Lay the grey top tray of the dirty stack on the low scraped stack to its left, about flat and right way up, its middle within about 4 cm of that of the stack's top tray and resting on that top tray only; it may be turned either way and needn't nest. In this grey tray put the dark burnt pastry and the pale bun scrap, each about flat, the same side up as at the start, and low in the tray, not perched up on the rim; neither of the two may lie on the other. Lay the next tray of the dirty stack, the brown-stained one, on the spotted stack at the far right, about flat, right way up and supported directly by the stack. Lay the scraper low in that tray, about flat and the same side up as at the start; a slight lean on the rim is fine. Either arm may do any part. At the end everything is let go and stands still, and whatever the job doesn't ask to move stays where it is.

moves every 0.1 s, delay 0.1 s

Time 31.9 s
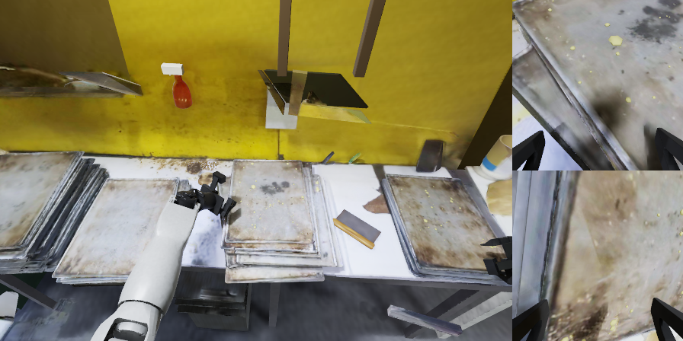C545 R682698344493586550485450585083e655610221 L468688404547564561579501439089e441638263 E500544

R506504479495501500500
R503499483496501501500
R503496485496501501500
R506499483495501500500
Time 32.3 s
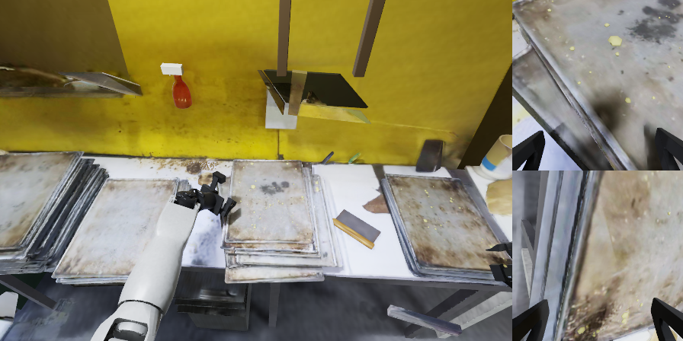C545 R683696340493587549486450585083e657607218 L468688404547564561579501439089e441638263 E500544

R504502483495501500500
R503502483495501500500
R503502484495501500500
R504503485495501500500
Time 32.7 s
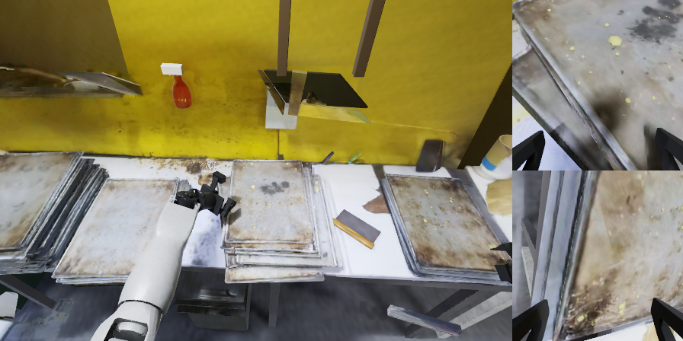C545 R683693338493587549485450585083e659604216 L468688404547564561579501439089e441638263 E500544

R503505486496501501500
R503507487496501501500
R503509487495501500500
R502509488495501500500
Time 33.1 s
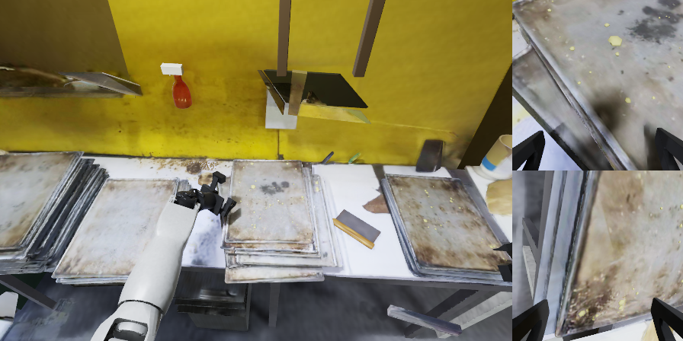C545 R684692338493587549485450586083e660603215 L468688404547564561579501439089e441638263 E500544

R502508488496501501500
R502508489496501501500
R501507490496501500500
R501503495
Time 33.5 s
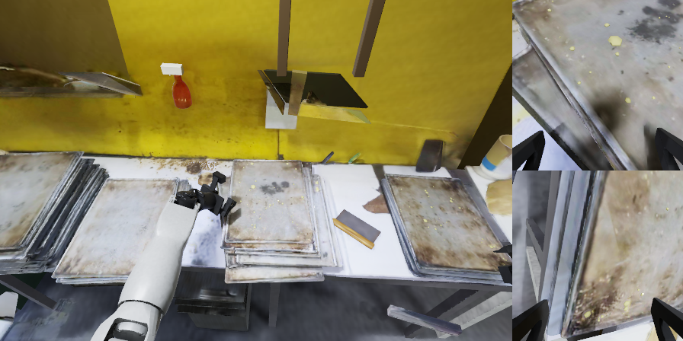C545 R684693336493588547486452587083e660603214 L468688404547564561579501439089e441638263 E500544

R501501497
R501501499
hold
hold
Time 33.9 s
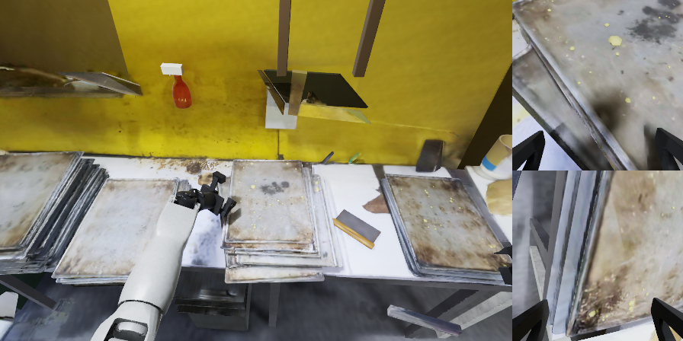C545 R684694335493588546486453587083e660603214 L468688404547564561579501439089e441638264 E500544

hold
B505503500
B510506500
B514509500
B516511500
B517512500
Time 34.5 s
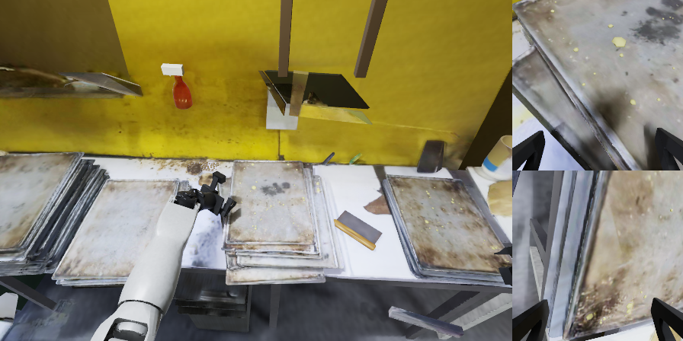C545 R681695333493589546486454587083e657604213 L465688403547564561579501439089e438639262 E500544

B517512500
B517511500
B517511500
B517511500
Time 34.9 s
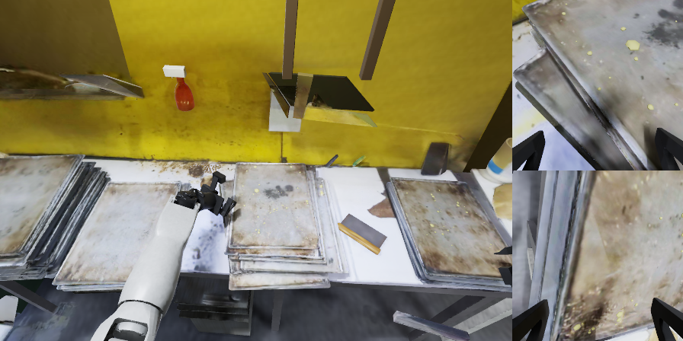C544 R678691339493589546486454587083e655601218 L461685406546564561580501439089e435636265 E500544

B517511500
B517512500
B517512500
B516512500
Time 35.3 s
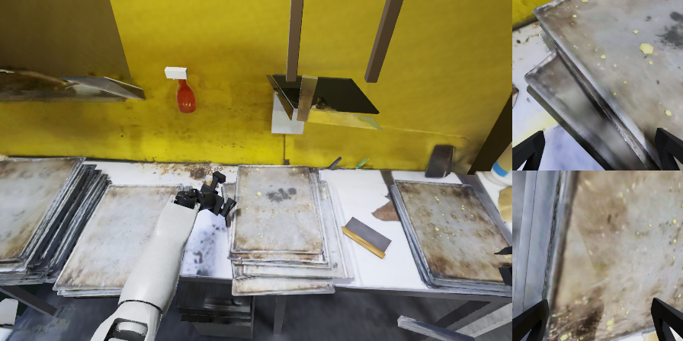C544 R686693334494589546486454588083e661602214 L470687404547564561579501439089e442638263 E500544

B516511500
B516511500
B517511500
B517511500
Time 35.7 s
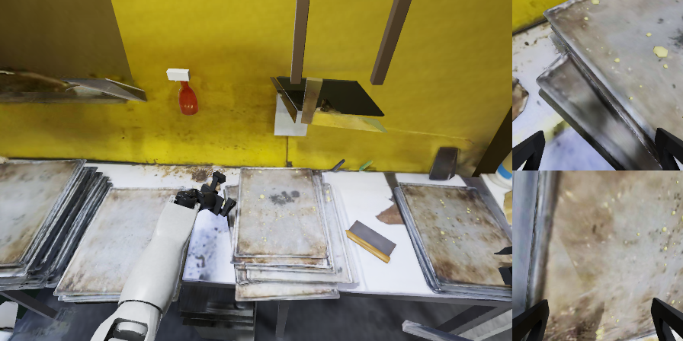C544 R683691337493589546485454587083e660600216 L466684404546564562580501440089e440635263 E500544

B517512500
B517512500
B517512500
B517511500
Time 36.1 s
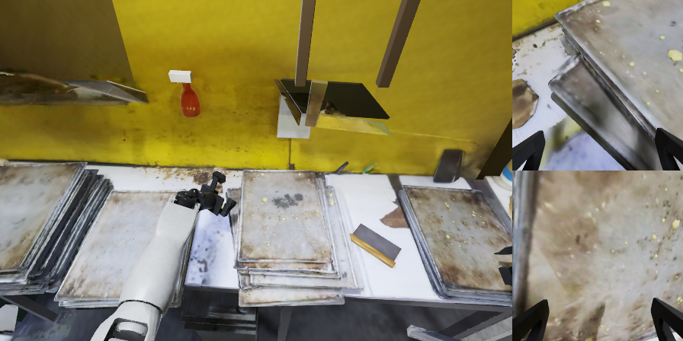C544 R680692340492589546484454587083e659601219 L463686404545564562581501441089e439636263 E500544

B517511500
B517511500
B517511500
B517512500
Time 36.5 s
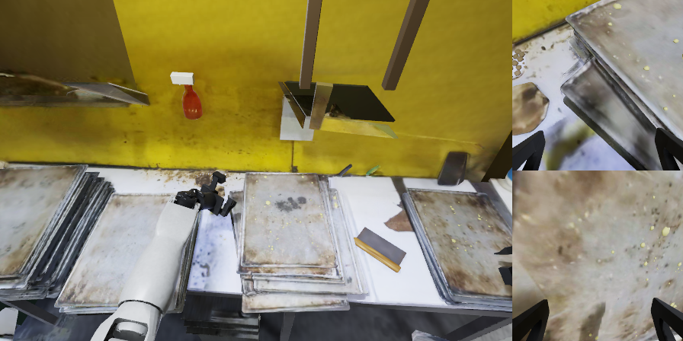C545 R683695337493589546485454587083e660604216 L466689404546564562580501440089e441639263 E500544

B517512500
B517512500
B517512500
B517511500
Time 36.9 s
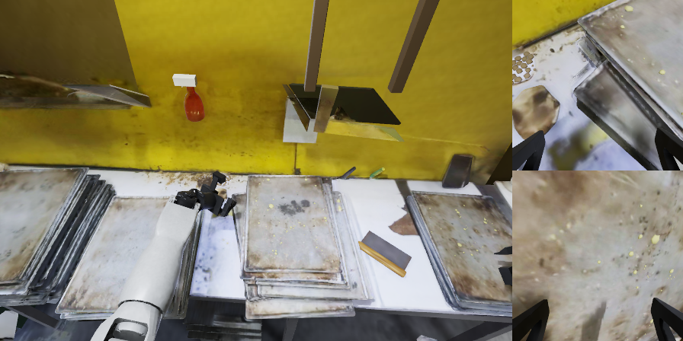C544 R684693338493589546486454587083e660602217 L467687406546564561579501439089e440638265 E500544

B517511500
B517511500
B517511500
B517512500
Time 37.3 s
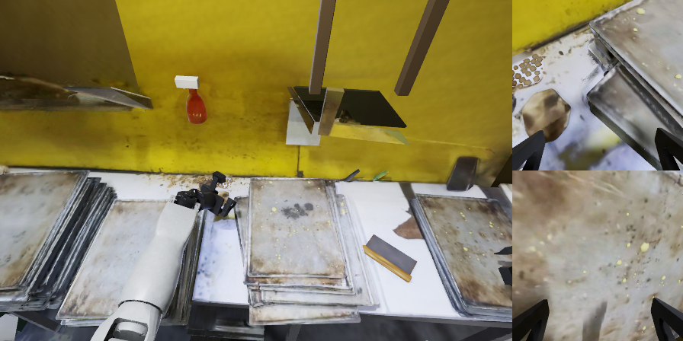C544 R681691339493589546486454587083e657600218 L464685407546564561580501439089e438636266 E500544

B517512500
B517512500
B517511500
B516511500
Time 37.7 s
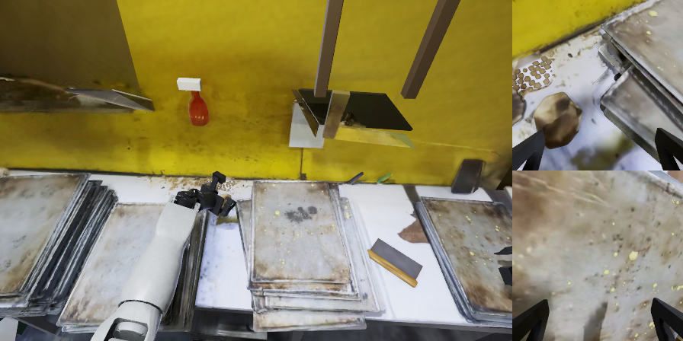C544 R685694339493589546485454587083e662603218 L468688405546564562580501440089e442639264 E500544

B516511500
B516511500
B517512500
B517512500
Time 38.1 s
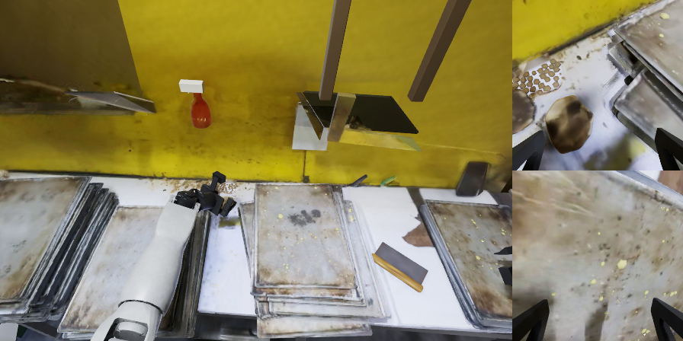C545 R684696338493589546485454587083e661605217 L467689404546564562580501440089e441640263 E500544

B517512500
B517512500
B517511500
B517511500
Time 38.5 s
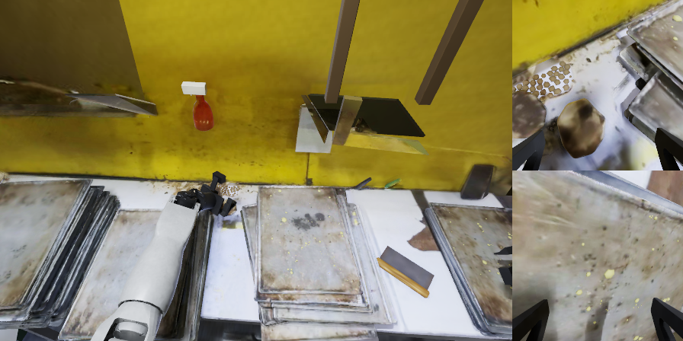C544 R685695339492589546484454587083e664604218 L467688403545564562581501441089e444639262 E500544

B517511500
B517511500
B517511500
B517512500
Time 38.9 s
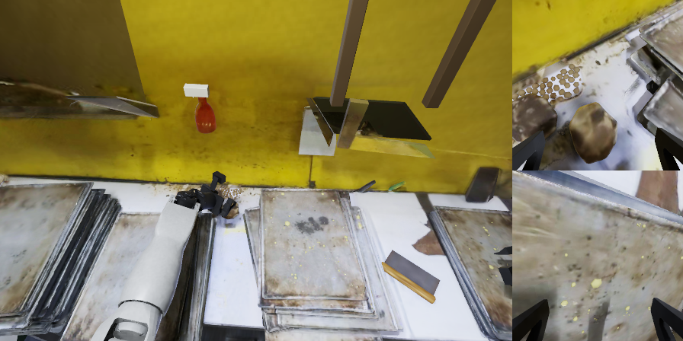C544 R683695336493589546486454587083e659604215 L467689405546564561579501439089e440640264 E500544

B517512500
B517512500
B517512500
B517511500
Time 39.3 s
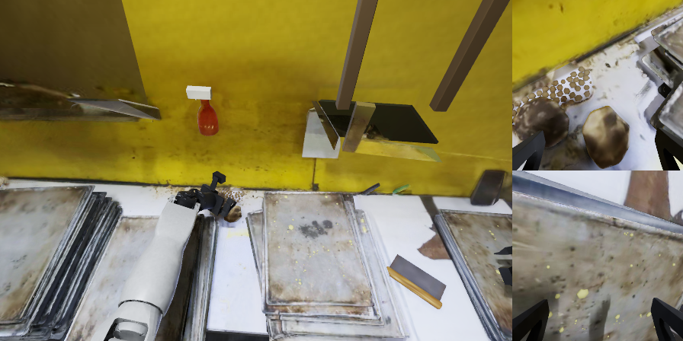C544 R683693336493589546486454587083e659602215 L466687404546564561580501439089e440638263 E500544

B517511500
B517511500
B517511500
B517511500
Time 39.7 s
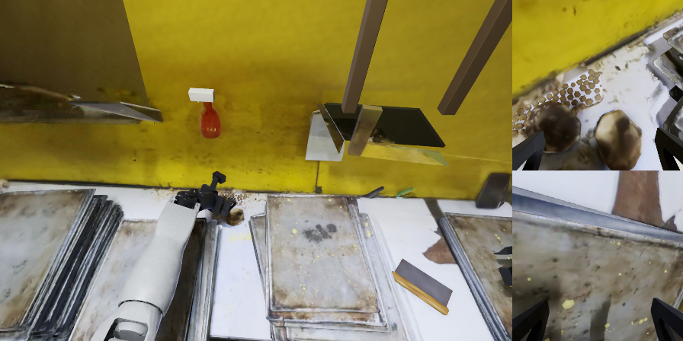C544 R683694335493589546486454587083e659603214 L467687403546564561579501439089e440638263 E500544

B517512500
B516512500
B516512500
B517511500
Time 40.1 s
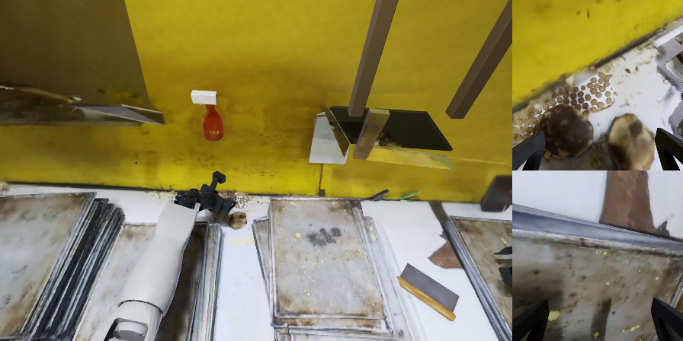C545 R684695336493589546486454587083e661604215 L467689404546564561580501439089e441640263 E500544

B517511500
B517511500
B517511500
B517512500
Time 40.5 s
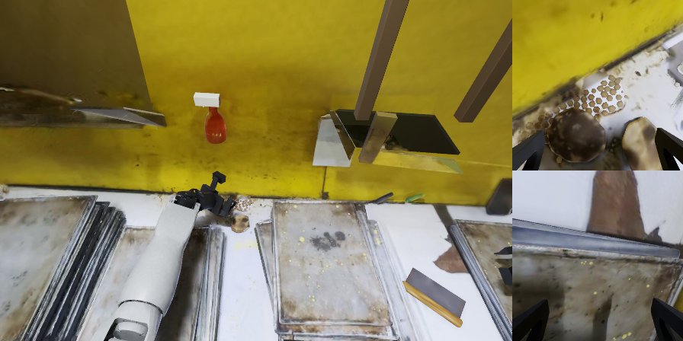C544 R680692333494589546488454588083e654601212 L465686405548564560578501438089e436636265 E500544

B517512500
B517512500
B513509500
B508506500
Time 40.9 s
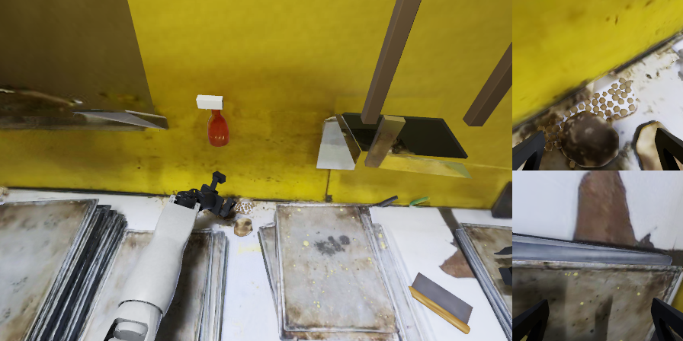C544 R681695335493589546486454588083e657604214 L465689404547564561579501439089e438640263 E500544

B505503500
hold
hold
hold
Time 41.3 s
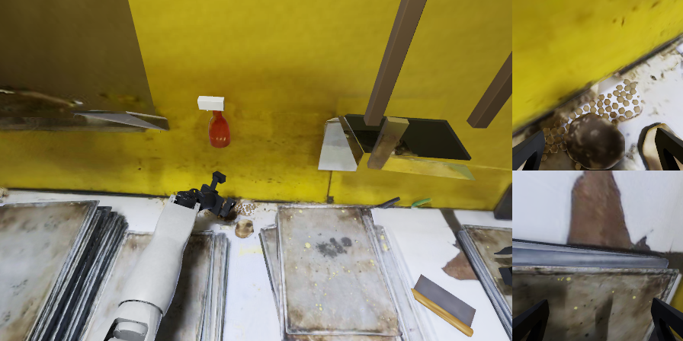C544 R686693337494589546487454588083e661602217 L470686408547564561579501438089e441637267 E500544

hold
Le485496500
Le471491502
L495500500e463487504
L487497504e461483506
L492497503e460480508
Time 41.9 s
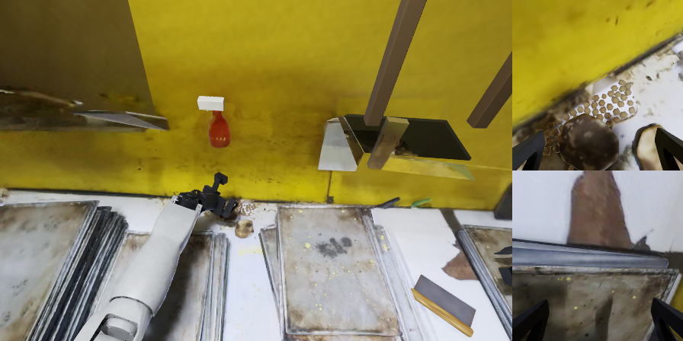C544 R686693337494589546487454588083e661602217 L471687408548564561579500438089e434634268 E500544

L498502499e461477509
L497505497e465479508
L495506496
L494505497
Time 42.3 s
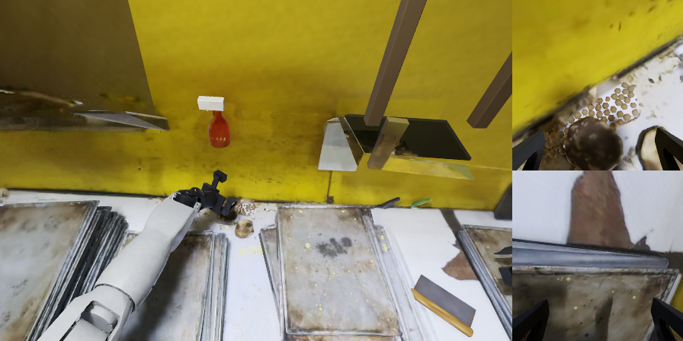C544 R686693337494589546487454588083e661602217 L471685408547564561578501438089e424629271 E500544

L498505496
L501506495
L501504497
hold
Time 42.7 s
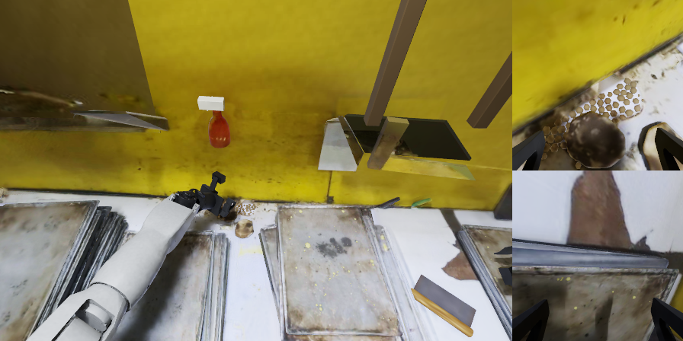C544 R686693337494589546487454588083e661602217 L470687408547564561579501439089e421627272 E500544

hold
hold
L501502499
hold
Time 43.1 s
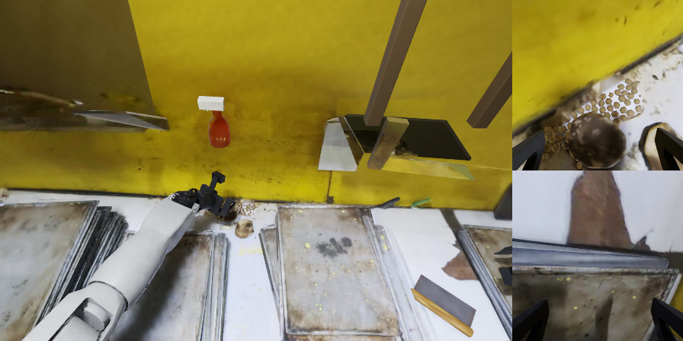C544 R686693337494589546487454588083e661602217 L469686408547564561579501439089e420626272 E500544

hold
hold
hold
R496501497500496499469 L501502500500496500500
R492501495500492498469 L500503500499492500500
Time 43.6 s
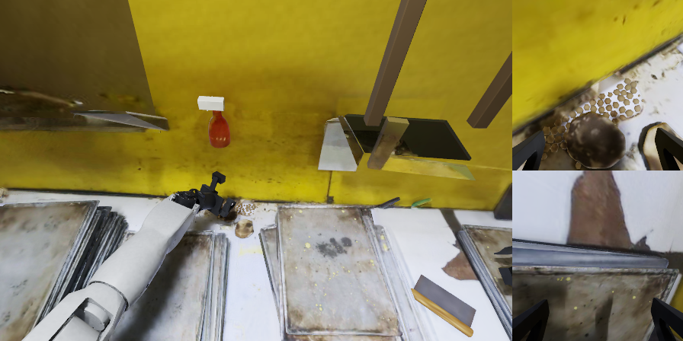C544 R686693337494589546487454588077e661601217 L469687408546564561580501440089e421627272 E500544

R487502492499486497481 L501507499497487500500
R484502490498482496500 L505512497496484500500
R483502490498481495500 L510514495496483500500
R484500491499481495500 L512513495496483499500
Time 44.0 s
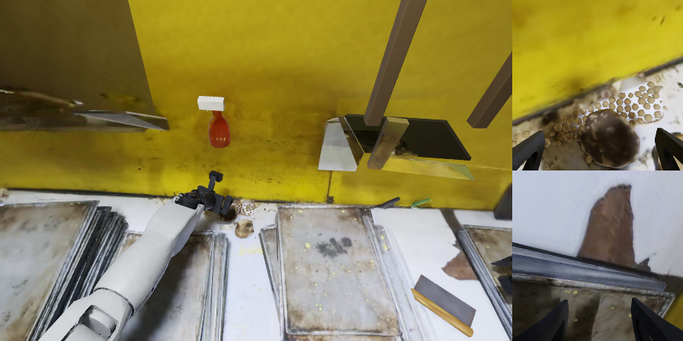C544 R681694334490590543468456584051e662599216 L466688410531566568590502457089e424630269 E500544

R484500491498481495500 L509512496495483499500
R485501490498481495500 L508512497495483499500
R485501492499480495500 L508511497496482499500
R485500492499480495500 L509511497496482499500
